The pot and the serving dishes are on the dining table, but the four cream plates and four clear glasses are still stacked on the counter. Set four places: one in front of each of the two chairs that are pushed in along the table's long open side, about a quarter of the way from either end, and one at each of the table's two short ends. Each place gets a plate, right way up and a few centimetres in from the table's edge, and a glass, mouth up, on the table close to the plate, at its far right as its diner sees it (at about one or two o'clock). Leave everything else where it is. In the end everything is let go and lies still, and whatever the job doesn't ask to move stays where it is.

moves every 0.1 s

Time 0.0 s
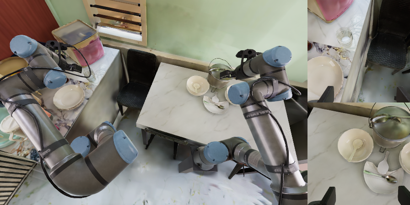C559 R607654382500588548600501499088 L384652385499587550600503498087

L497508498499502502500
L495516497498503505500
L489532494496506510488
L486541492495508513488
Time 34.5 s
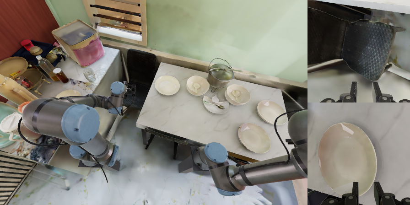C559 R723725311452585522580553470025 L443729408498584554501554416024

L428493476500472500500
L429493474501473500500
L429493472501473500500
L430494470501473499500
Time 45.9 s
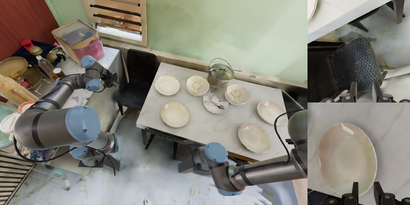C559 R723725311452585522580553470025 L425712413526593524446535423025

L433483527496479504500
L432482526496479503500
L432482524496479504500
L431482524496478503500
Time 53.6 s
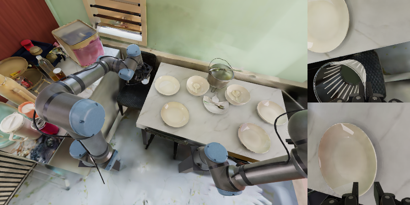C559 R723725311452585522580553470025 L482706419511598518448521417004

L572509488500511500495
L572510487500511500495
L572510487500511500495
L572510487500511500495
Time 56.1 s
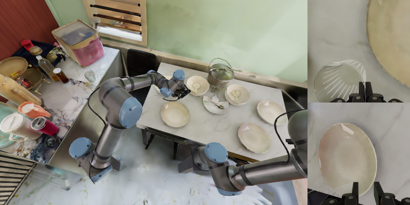C559 R723725311452585522580553470025 L553743407517598512421521443004

L500500500500501500521
R494500506500499500500 L500500500500500500521
R488499513500498499500 L500499500500500500509
R476498527500496498500 L499491499
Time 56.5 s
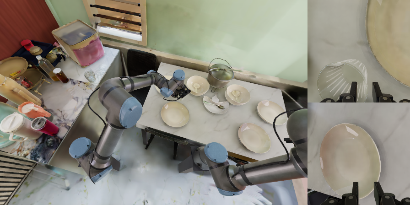C559 R720725314452585521580552472025 L553743407516598512420520443025

R468497536500494497500 L497483498
R458497548500492497500 L494465497
R454497553500492496500 L491452496
R450497557500491496500 L471449500500496500500
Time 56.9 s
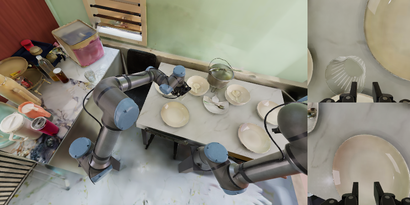C559 R705724331454587516585549479025 L551731406516598512420520443025

R450497557500491495500 L453455504500493500500
R450497557500491496500 L434470509500490500500
R450496556500492496500 L430481511500490499500
R448496554500491496500 L427489513500489499500
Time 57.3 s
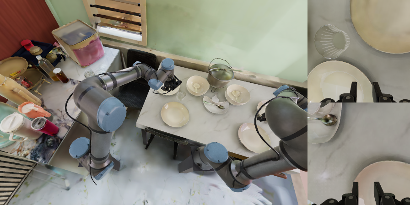C559 R687723352457589511589544489025 L528721408515598513427520434025

R447496553500491495500 L428489512500489499500
R445497551500491495500 L427489512500489500500
R444497550499491496500 L427490512500489500500
R441497547499491496500 L427490512500489500500
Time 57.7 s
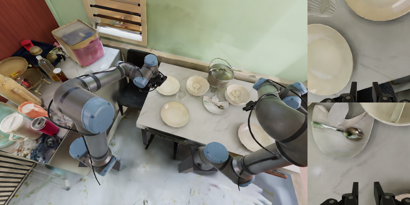C559 R666722370461592506592539500025 L502717413513598515437520425025

R440497546499491496500 L427490512501489500500
R438497543500491495500 L427489512501489500500
R438497542500491496500 L427490512500489500500
R436497539500491496500 L427490512500489500500
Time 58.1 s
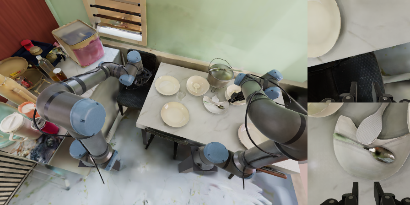C559 R643721386466594501593534510025 L475714417510598517449520417025

R435497538500491496500 L427490511500489500500
R433497535500491495500 L428490511500489500500
R433497533500491496500 L428490511500489499500
R432497531500491496500 L428491512500489499500
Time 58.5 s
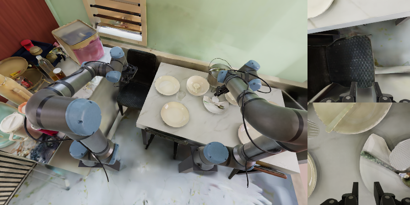C559 R619720398471596497593529521025 L449710421508598519461520410025

R432497531500491496500 L427491511500489500500
R431497531500491496500 L427491511500489500500
R431497531499491496500 L427490511500489500500
R431500531499491496500 L427490511500488500500
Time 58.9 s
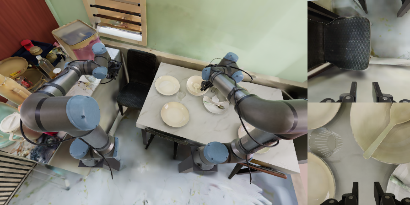C559 R593719409476597494592525532025 L422707426505598519474520406025

R431503530499492496500 L428490511500489500500
R443516522500494497500 L428489512501489500500
R455527516500495497500 L428489512501489500500
R476532506500497498500 L427490512500489500500
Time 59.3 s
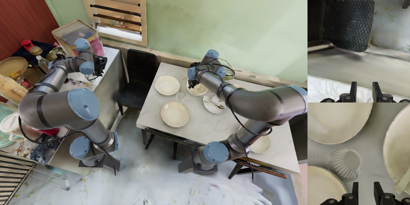C559 R574725417481598492590521539025 L395704430502598520488521403025

R487528501 L427491512500489500500
R498516498 L427494513500489500500
R498507499 L428496513500489500500
L443511513500491499500
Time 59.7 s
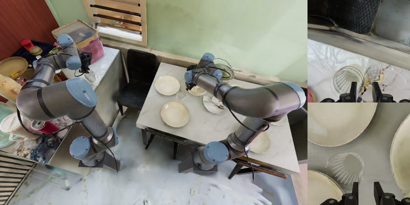C559 R572730417481598492590521539025 L369702434499598520501520402025

L458524513500494499500
L481530510500497500500
L492527506
L500515502
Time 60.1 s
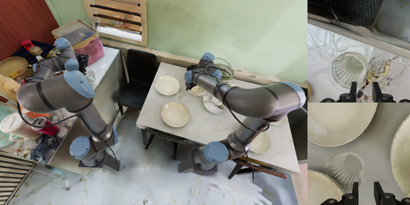C559 R572730417481598492590521539025 L361711438499598520505520402025

L500507501
hold
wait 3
R497507501 L501506501
R494514502 L501512502
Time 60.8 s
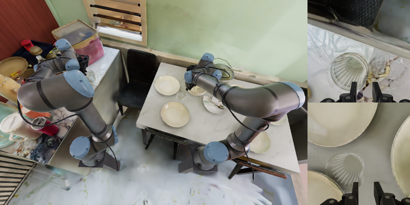C559 R571731417481598492590521539025 L361713438499598520505520402025

R491522502 L501519504
R491524502 L501522504
R493523500 L501521504
R495519499 L500518503
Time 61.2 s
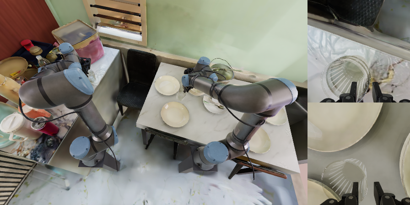C559 R568740417481598492590521539025 L362720440499598520505520402025

R497516498 L500515503
R497515499 L500515503
R498510499500500501495 L500510501500500500495
R499504500500500501495 L500505500500500500495
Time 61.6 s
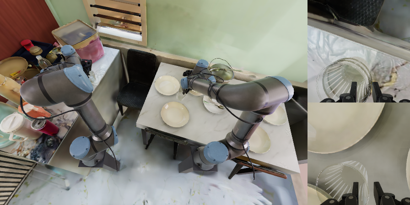C559 R567744417481598492590521539023 L362724441499598520505520402022

R500500500500500500475 L500501499500500500475
R501500500500500500480 L500500500500500500479
R500500500500500500481 L500500500500500500480
R500500500500500500495
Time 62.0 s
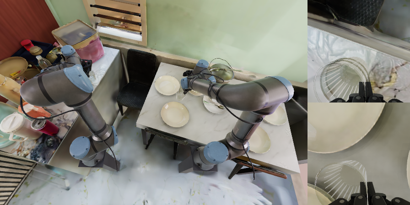C559 R567744417481598492590521539005 L362724440499598520505520402004

R500500501500500500495
R500500501500500500495
R500493500 L500494500
R501487500 L500488500
R500475500 L500476500
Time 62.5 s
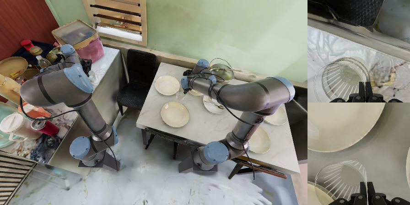C559 R567742416481598491590521539005 L362722440499598520505520402004

R500469502 L499467501
R500470501 L499462501
R500476501 L499462501
R500487501 L500469500
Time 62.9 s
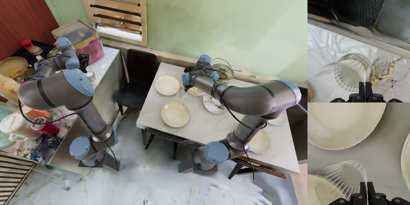C559 R567733417481598491590521539005 L362710440499598520505520402004

R500493501 L500476500
R500498501 L500487500
R500498501 L499493501
R500498501 L499497500
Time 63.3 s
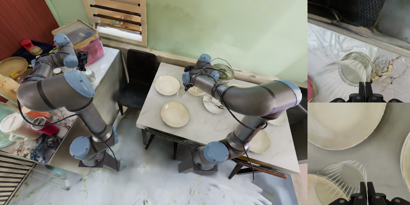C559 R567732417481598491590521539005 L362706440499598520505520402004

R500498501 L500498500
L500498500
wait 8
R503492499 L505494499
R505484499 L510487498
R510468500 L525480495500501500496
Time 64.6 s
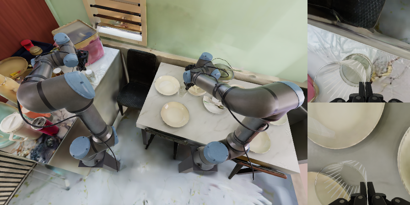C559 R568728417481598491590521539005 L364703440499598520505520402004

R514458500 L536476494500502500496
R528450495500504500495 L554485491500506500496
R540450490500507500495 L564495489500509500496
R555464483500512500495 L571505487500511500496
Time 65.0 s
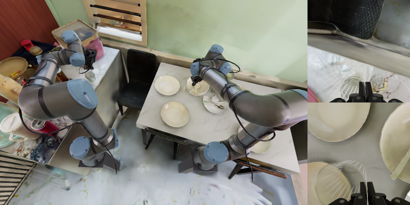C559 R580711415480598493592521534005 L384698437500598520497520402004

R562477480500514500495 L571506486500511500496
R567492475500516500495 L571508486500511500496
R568495474500517500495 L572508486500511500496
R568498474500517500495 L572508487500511500496
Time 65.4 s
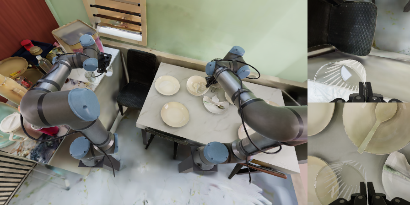C559 R604706406479598497597521515005 L410701432503598520484521404004

R568497476500518500495 L571508487500511500496
R569498479500517500495 L571508487500511500496
R570498482500517500495 L571508486500511500496
R572498487500516500495 L572509486499512500496
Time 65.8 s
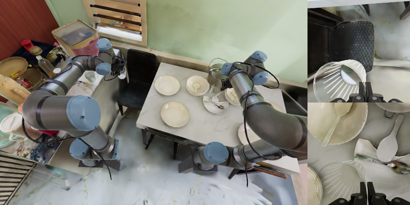C559 R629705399479598502598521494005 L436703427506598520470521407004

R572497491499516500495 L571509487499512500496
R573498495499516500495 L571509488499511500496
R573498498499516500495 L571508488500511500496
R573499501500515500495 L571509487500511500496
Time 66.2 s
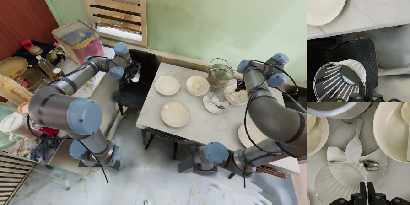C559 R656704398480598506594521474005 L462706423509598518457520412004

R572499504500515500495 L571508487500511500496
R572499507500515500495 L571508487500511500496
R572499510500515500495 L572508488500511500496
R572499513500514500495 L572509488500511500496
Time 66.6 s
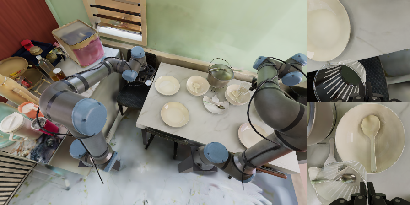C559 R683703401482598510588521457005 L488708418512598517445521419004

R571499514499513500495 L572509488500511500496
R571499515499513500495 L571509487500511500496
R571500515499513500495 L571509487500512500496
R571503515500514500495 L571509487500511501496
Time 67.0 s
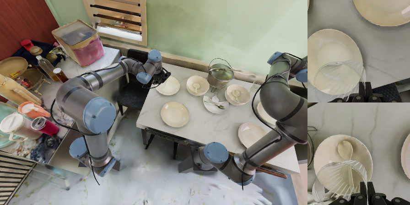C559 R709702407484598512580520443005 L514711414514598516434521428004

R571505515500514501495 L572509487499512501496
R567519514500513501495 L572510486499511501496
R563531514500511501495 L571511486499511500496
R543552509500508500495 L566523487500510500496
